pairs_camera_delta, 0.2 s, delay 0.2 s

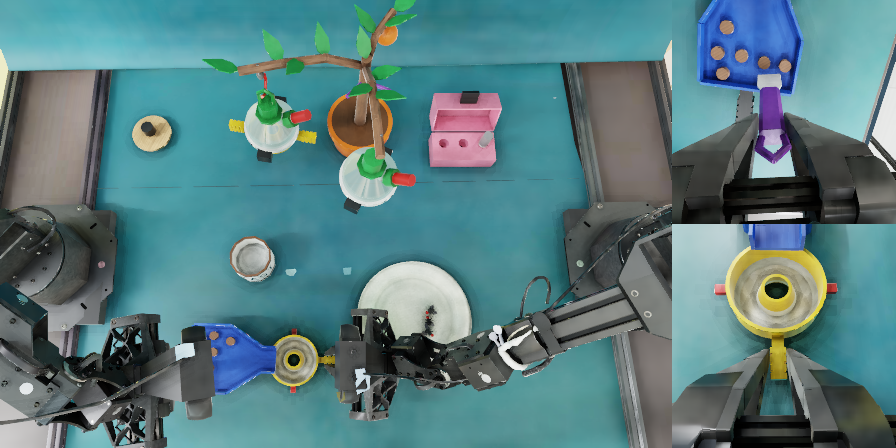R -8 211 743, -73 15 67, 2 -97 24, 12. L -215 201 629, 19 25 95, 16 95 -28, 17. Camera 796, 0 -26 -97

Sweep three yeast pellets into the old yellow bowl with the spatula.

R: position x=+0 y=+0 z=+0 rotation rx=+0.0 ry=+0.1 rz=+0.0 grip=-12 | L: position x=+31 y=-6 z=+4 rotation rx=+0.3 ry=-0.5 rz=-0.8 grip=-17
